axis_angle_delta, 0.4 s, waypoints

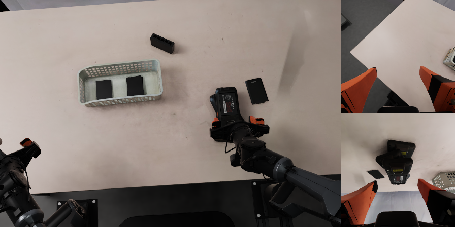R 229 -195 104, 59 -1 -81, 3 100 1, 96. L 176 433 170, 46 35 -82, 61 -80 0, 100. Camera 2 17 1105, 26 -3 -96, -10 -99 0

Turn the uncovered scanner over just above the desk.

right position: -0.2 0.2 -4.2; rotation: 0.77 -0.63 -0.13 0.3; gripper: 9.5
